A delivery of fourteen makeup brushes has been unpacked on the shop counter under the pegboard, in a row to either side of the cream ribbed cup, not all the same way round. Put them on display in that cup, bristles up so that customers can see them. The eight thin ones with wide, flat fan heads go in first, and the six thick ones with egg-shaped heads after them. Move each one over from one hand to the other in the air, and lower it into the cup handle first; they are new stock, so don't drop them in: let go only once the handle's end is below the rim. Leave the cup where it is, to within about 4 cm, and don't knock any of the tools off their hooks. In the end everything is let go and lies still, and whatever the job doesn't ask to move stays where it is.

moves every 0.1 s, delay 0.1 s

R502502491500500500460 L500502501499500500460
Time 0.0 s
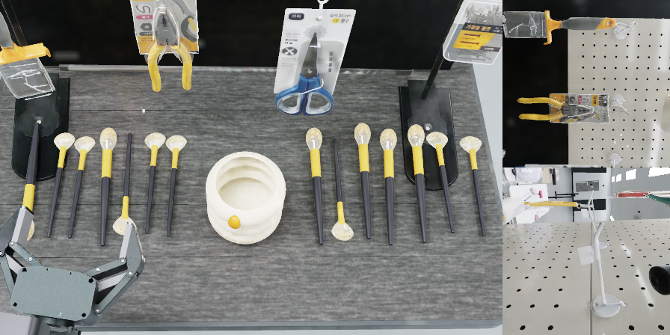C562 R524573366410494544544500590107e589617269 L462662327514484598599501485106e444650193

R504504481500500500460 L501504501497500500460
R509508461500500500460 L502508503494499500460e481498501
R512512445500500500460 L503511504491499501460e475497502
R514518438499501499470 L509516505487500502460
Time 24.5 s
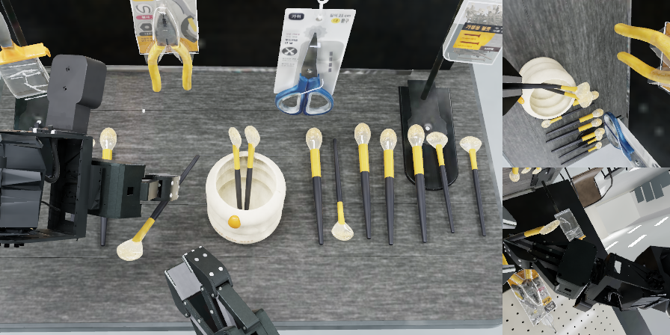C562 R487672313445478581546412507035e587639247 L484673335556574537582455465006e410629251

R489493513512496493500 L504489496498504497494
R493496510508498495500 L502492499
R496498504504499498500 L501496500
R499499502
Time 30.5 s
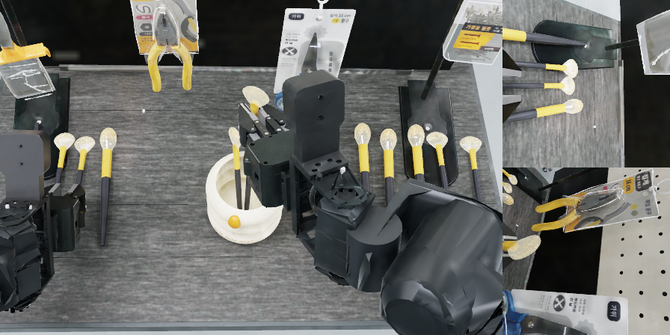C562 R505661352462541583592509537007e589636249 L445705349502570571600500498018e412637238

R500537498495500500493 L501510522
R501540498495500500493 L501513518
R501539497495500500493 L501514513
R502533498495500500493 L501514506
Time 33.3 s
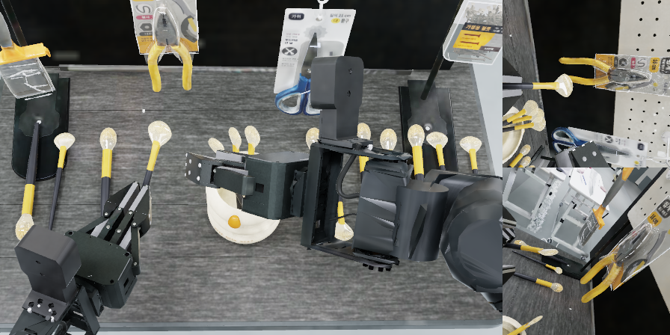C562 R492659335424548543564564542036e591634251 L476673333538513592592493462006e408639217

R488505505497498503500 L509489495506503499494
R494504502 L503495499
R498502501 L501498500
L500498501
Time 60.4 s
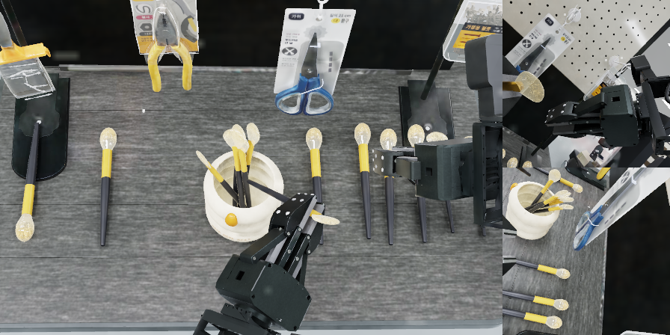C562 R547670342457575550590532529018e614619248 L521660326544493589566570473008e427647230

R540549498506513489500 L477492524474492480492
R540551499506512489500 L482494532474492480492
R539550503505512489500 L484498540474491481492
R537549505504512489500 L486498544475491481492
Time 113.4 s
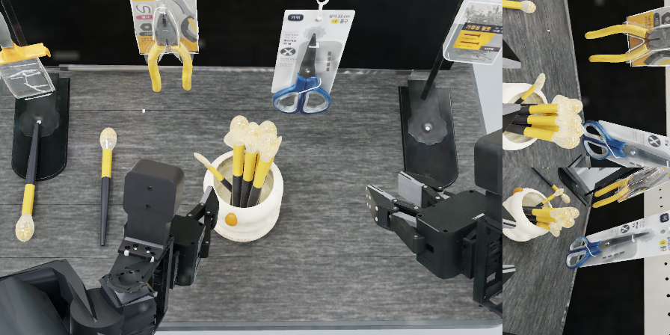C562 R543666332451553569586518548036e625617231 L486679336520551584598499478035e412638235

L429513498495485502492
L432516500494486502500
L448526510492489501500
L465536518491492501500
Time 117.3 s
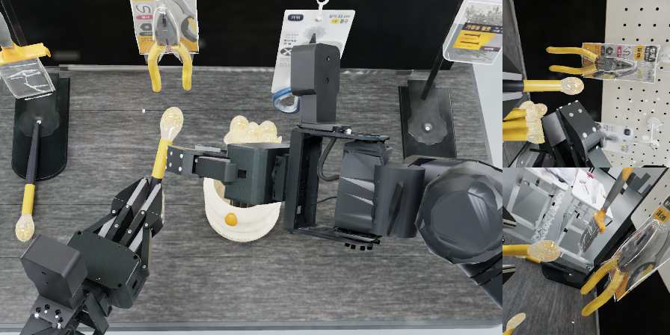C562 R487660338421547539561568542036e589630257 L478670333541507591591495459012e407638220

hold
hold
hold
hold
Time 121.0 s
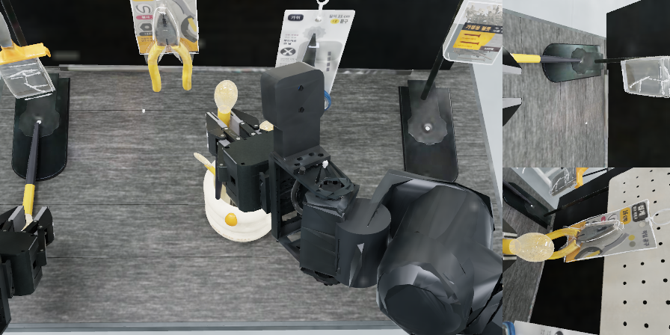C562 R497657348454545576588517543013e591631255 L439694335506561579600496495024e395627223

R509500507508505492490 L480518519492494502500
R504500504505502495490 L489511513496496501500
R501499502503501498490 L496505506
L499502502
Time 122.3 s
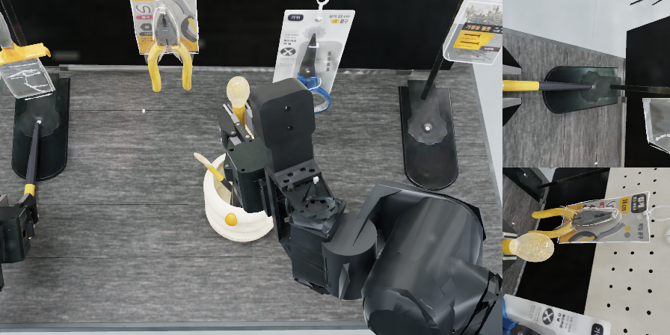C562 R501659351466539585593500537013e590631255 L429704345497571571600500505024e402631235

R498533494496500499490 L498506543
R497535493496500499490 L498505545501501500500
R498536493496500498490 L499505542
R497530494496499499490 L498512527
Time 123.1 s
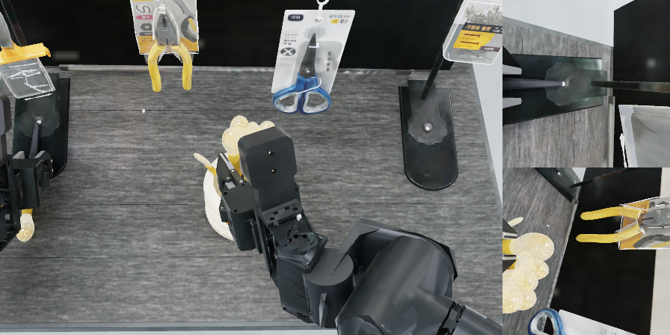C562 R500680348467547582593501537013e586636252 L429713365498571571600499503024e418632253

R499502499499500500525 L500501500500500501475
R499501500499500500520 L500500500500500500485
R501500500500500500506 L500501500500500500488
L500501500500500500488
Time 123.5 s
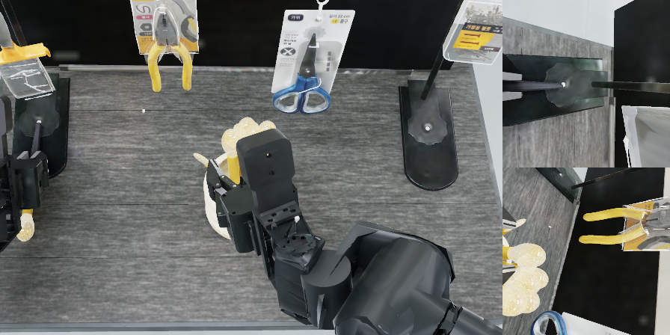C562 R500681347467547582593501537036e585636252 L429713366498571571600500503012e418633253

L500501499500500500488
hold
R503497491 L500494497
R507494482 L500487494
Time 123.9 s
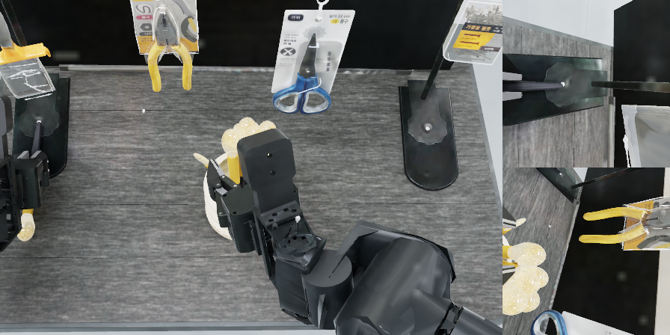C562 R500680347467547582593501537036e586636251 L429713365498571571600500503012e417632253

R508493472503499497500 L506476490499502498490
R506492466508497494500 L512470486498504497490
R497495465517494489500 L525466482497507494490
R490497467523492485500 L537467477496509491490
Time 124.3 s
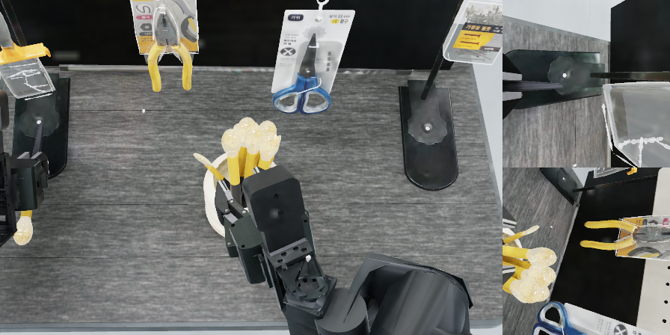C562 R503676338468543584592494538036e592636247 L432706361501572569600498500012e411631249

R484500468525491483500 L543467476495511490490e488497489
R483500471526491482500e495506494 L544468477495512490490
R483501473526491482500e493505497 L545467481495511489490
R483502473526491482500 L545468482494511489490
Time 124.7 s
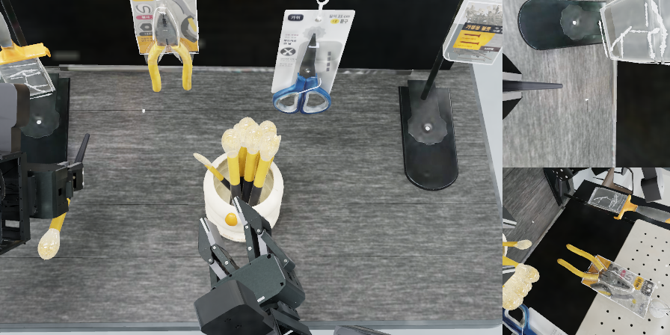C562 R497673326464513592580453538036e593638245 L451693349524577559597481484012e406629245

R483502475526491482500 L545466484495512489490
R483500476527491482500 L546465486495512489490
R482498480527491481500 L546467486495511489490
R481498485527491481500 L544468488495511489490
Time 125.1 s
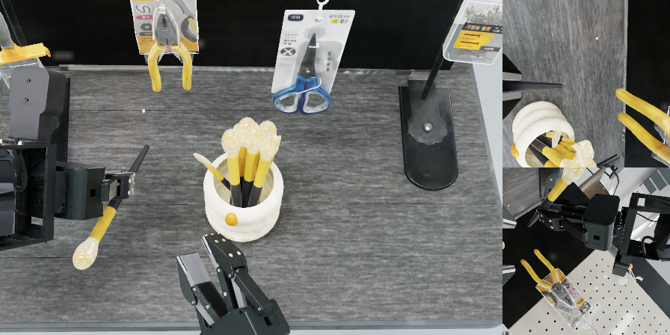C562 R492672317455491589563426524036e590638246 L468682341543577547590466472012e406627247

R481494499524492485500 L535473490496509491490
R482494510520494487500 L528478493498507493490
R488494513514496491500 L519487495498505496490
R492496509508498495500 L512491497499503497490
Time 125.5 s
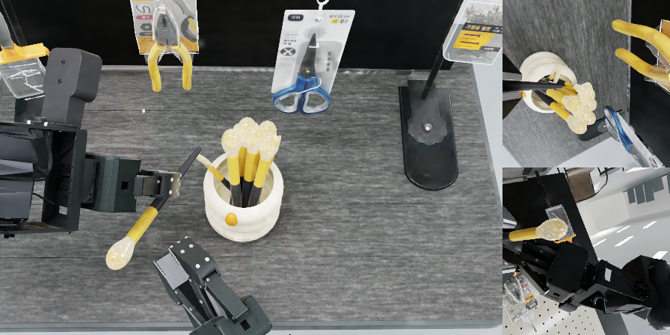C562 R484670316441473576541409499036e584636252 L484672336559573535580452463012e409627252

R496499504504499497500 L505495500
R497500501 L502497500
L501498501
L501498501
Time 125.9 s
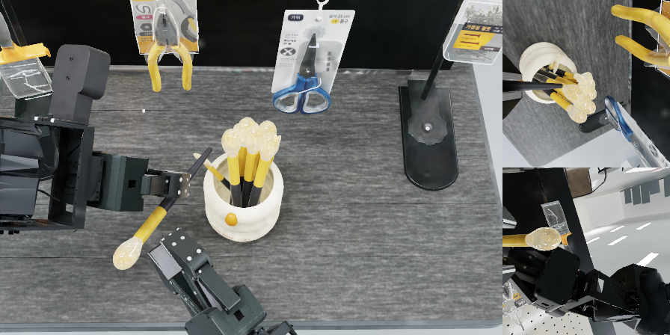C562 R482670317439471574538408495036e582636254 L486670335561572533578451462012e410627253

L501498501
L500498501
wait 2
R497500506500500500492
R494501511500500500492
R490498515500500500494
R487496517
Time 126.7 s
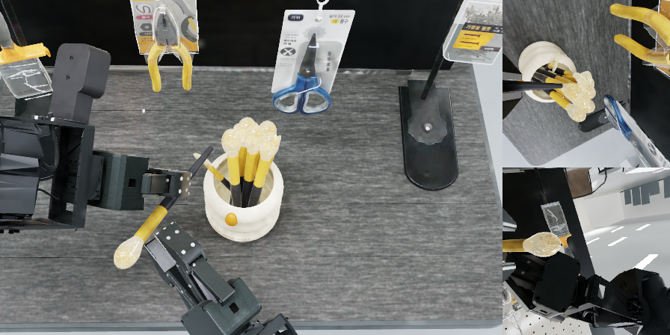C562 R480670320438471574537407495030e580635255 L486670335561572533578451462012e410627254

R489495513
R493496509
R497498504499500501471
R499499502500500501471
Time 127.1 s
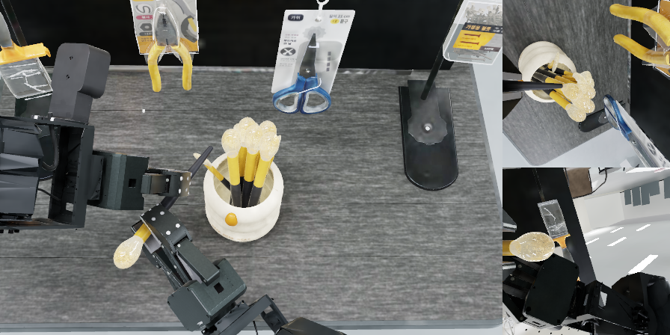C562 R477669324438471573537407495024e576635257 L486670335561572533578451462012e410627254

R500500500500500500482
R501501500499500500488
R501501500499500500488
R501501500499500500488
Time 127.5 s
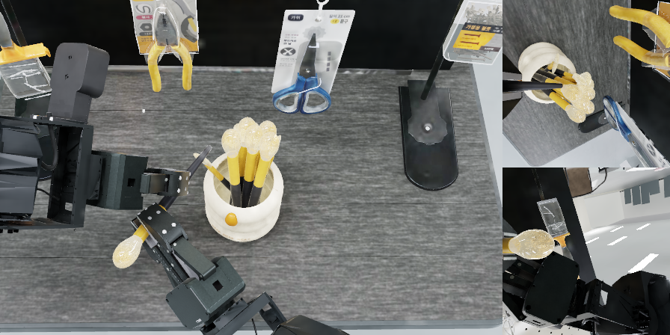C562 R476668324439471573537407495013e575635257 L486670336561572533578451462012e410627253

L501500500500500500514
L501500500500500500514
L501500500500500500512
hold
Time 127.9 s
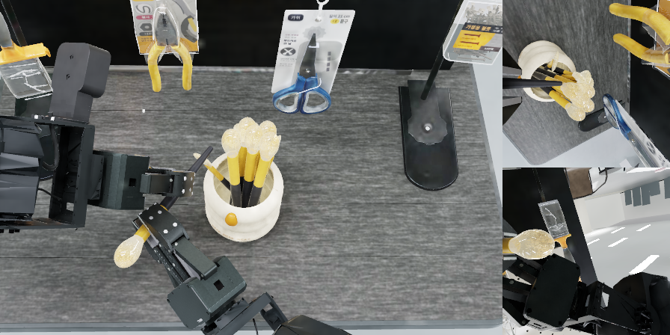C562 R477669325439472574537407495013e576635257 L486670335561572533578451462022e410627254

hold
hold
hold
L498498501500500501512
L497494503500500501512
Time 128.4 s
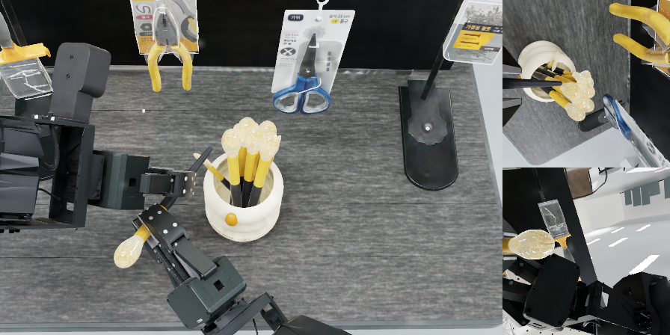C562 R477669325439472574537407495013e576635257 L486670336561572533578451462026e410626254

R504497500497501503490 L494486506500500500508
R508494500493502505490 L491480509
R518488500485504511490 L488478511
R526484500478506516490e532504483 L488479510502499500500
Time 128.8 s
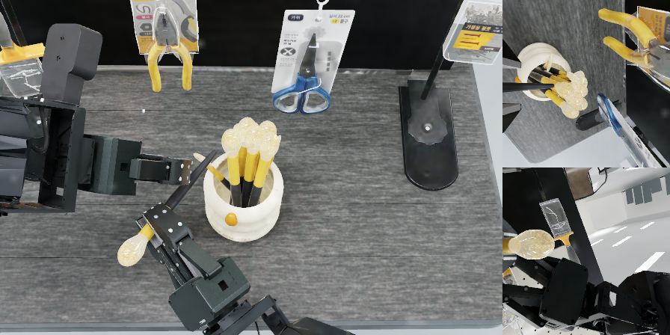C562 R479667324442474577543410502013e579635255 L484664338561572533578451462036e409624255

R531481501474506519490e536504479 L485486505506498502500
R533480501473507521490 L484492500509498503500
R531482508473508521490 L482501493512498503500
R526485513473507520490 L482506489514498503500
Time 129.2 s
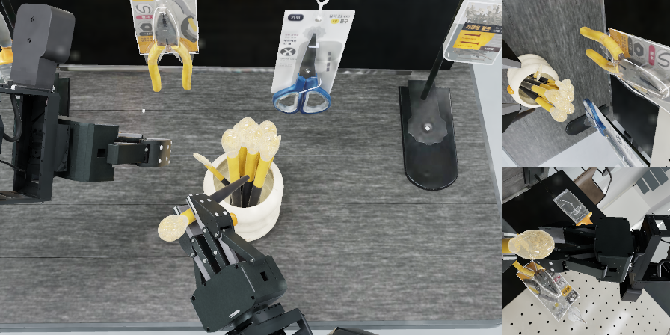C562 R490661325453489587563427525013e591635249 L479659340559570540580456460036e406623254

R522488524474507520490 L482513484515497504500
R519492531474507520490 L483516482515497505500
R515494538474507520490 L485517481513498504500
R513495542475507519490 L487515483511498503500
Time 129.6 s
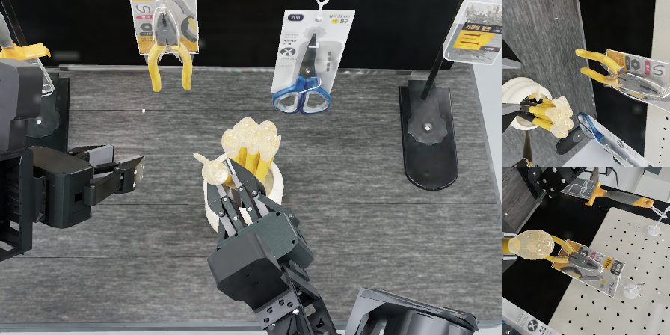C562 R499658334462516591585468541013e596635246 L471662336552560560585472455036e396624237

R510496539479507516490 L490512486508498503500
R509496534482506514490 L493510488506499502500
R505497523488503510490 L495506492505499501500
R504497516493502505490 L496506494
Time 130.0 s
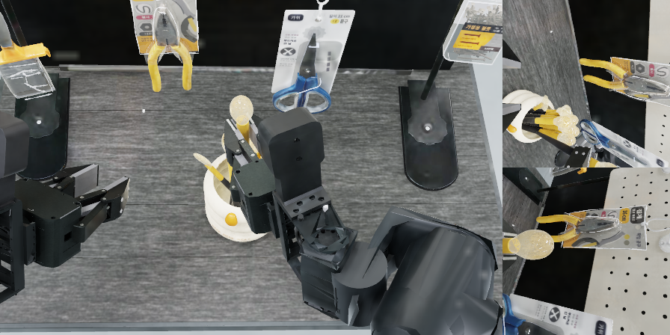C562 R503657348463534586592500539013e592635249 L467665332548554569587481454036e393624227

R501500507496501502490 L498503497
R500498503e496503499
Re497503497
hold
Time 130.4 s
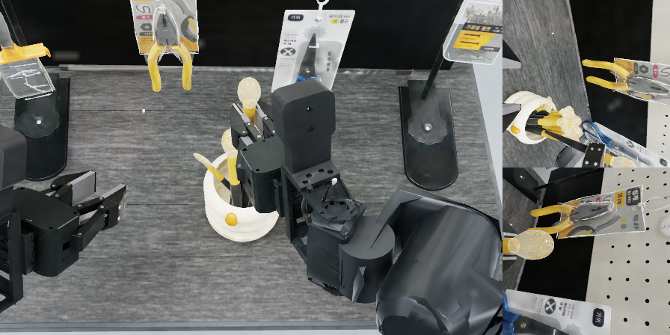C562 R504657351464537585593504537013e591635250 L466666331548553570587482454036e392624225

hold
hold
R499508499
R499516498499500500490
R500529495497500500490
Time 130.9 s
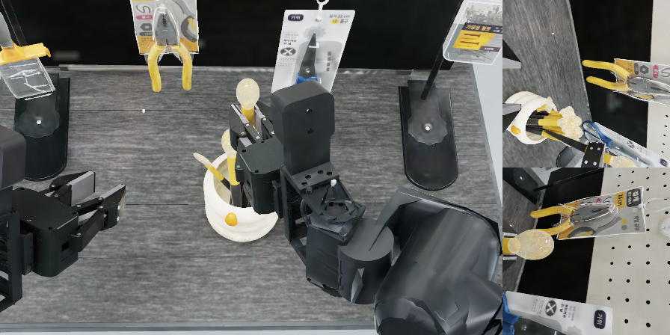C562 R504658350463537585592505538013e590636249 L466666331548553570587482454036e392623225

R500535494496500500490
R501538494495500499490
R500536494496500500490
R500530495497501500490
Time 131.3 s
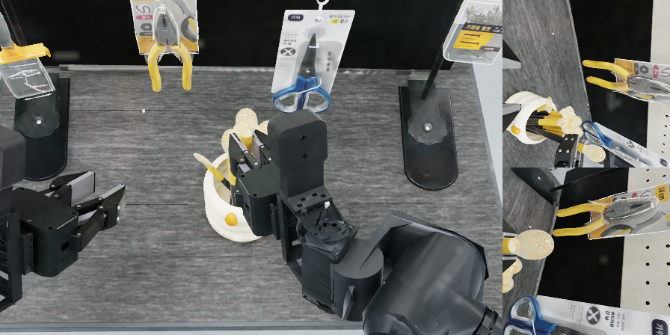C562 R503671349463541583592507538013e589638247 L466666331548553570587482454036e392623225

R500527495497501500490
R500517497
R501511498
R501506499499500499525
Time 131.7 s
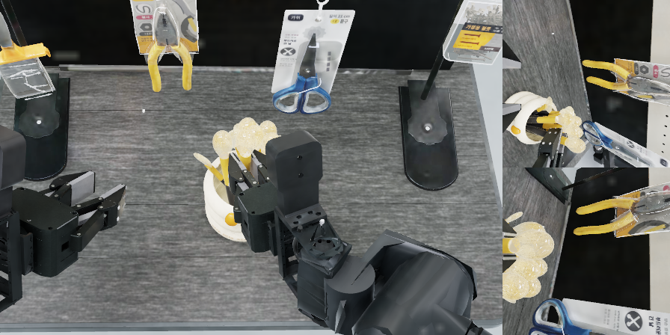C562 R503679347463543582593508537013e587640245 L466666331548553570587482454036e392623225

R500503500499500499525
R500501500500500500520
R501501501500500500506
R501502500
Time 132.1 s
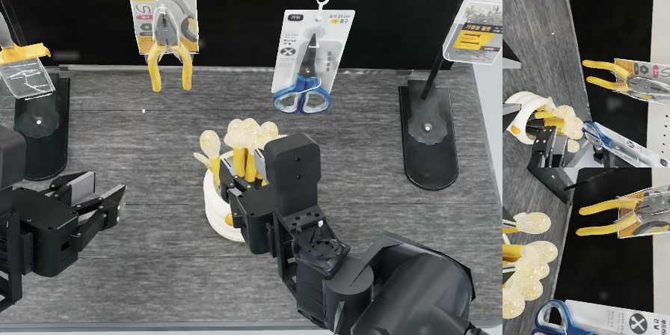C562 R503680347463544582592508537035e587640245 L466666331548553570587482454036e392623225

R501502500
hold
R505498493
R508495485
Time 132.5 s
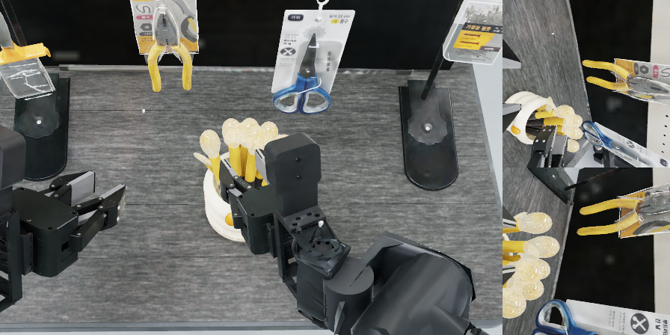C562 R503680347463544582592508537036e588640245 L466666331548553570587482454036e392623225

R512492476
R515489471501500499500
R516488471
R511492479
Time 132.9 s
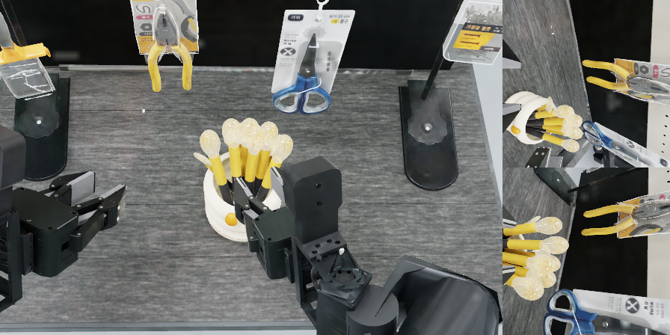C562 R508676337464543583593506537036e595639240 L466666331548553570587482454036e392623225

R514487479501499498500
R520480474503499496500
R517483479503500496500e521493484
R511490486502500497500e512497488
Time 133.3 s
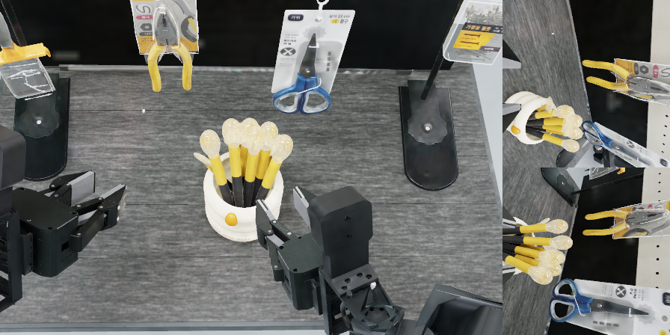C562 R515670328465543583593502538036e604636235 L466666331548553570587482454036e392623225

R504495493
R502498498
hold
hold
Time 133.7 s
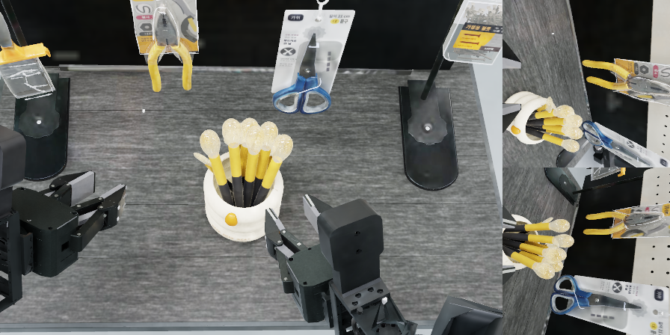C562 R516669326466542584592500538036e606636232 L466666331548553570587482454036e392623225

hold
hold
hold
hold
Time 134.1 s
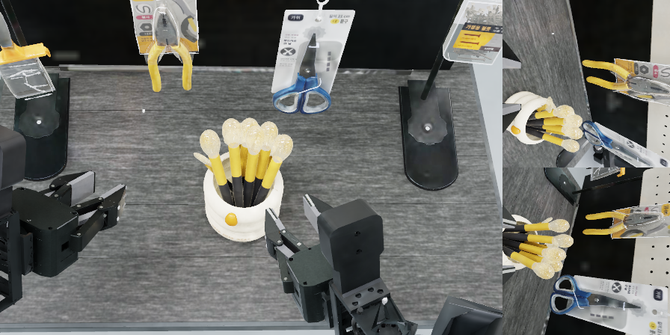C562 R516669326466542584593500538036e606636232 L466666331548553570587482454036e392623225

hold
hold
hold
hold
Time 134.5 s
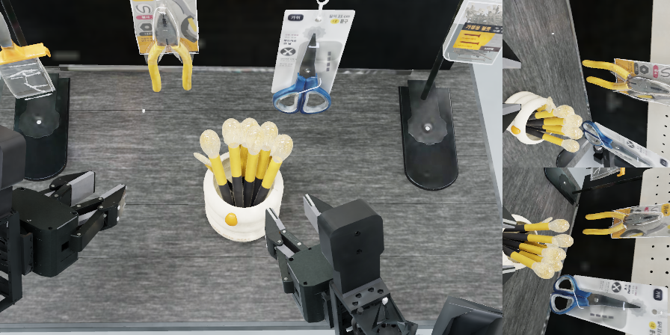C562 R516669326466542584593500538036e606636232 L466666331548553570587482454036e392623225

hold
hold
hold
hold
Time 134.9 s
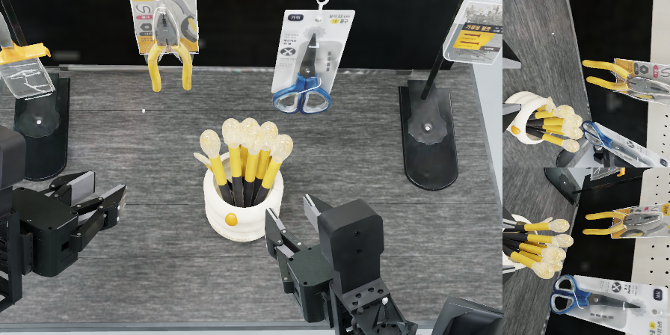C562 R516669326466542584593500538036e606636232 L466666331548553570587482454036e392623225

done
